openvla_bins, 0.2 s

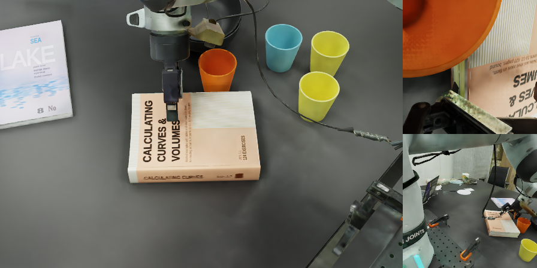R -57 -39 998, 2 93 36, 4 36 -93, 88. Camera 823, 0 -58 -81

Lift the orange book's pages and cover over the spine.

129 126 121 128 127 127 255
